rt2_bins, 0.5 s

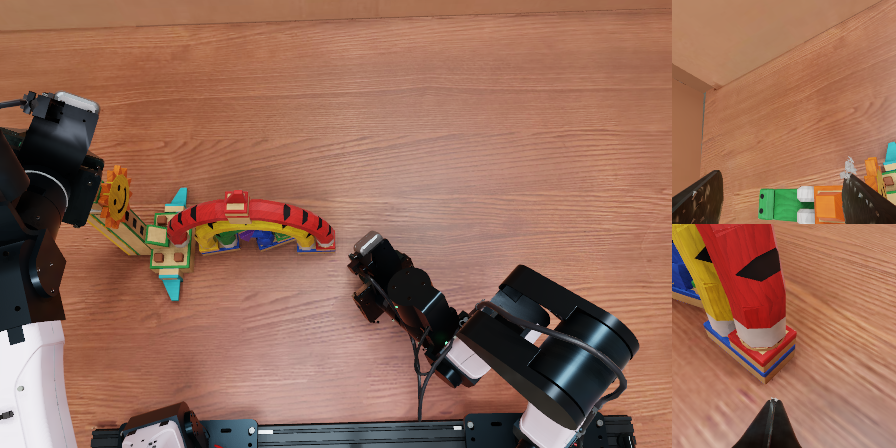R 270 0 39, 68 57 -46, 64 -77 1, 0. L 316 333 355, 79 21 -57, -14 -85 -51, 55. Camera 19 24 908, 34 1 -94, -2 -100 -1

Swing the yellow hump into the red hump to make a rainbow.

0 133 133 133 131 124 128 255 128 128 128 128 128 128 102
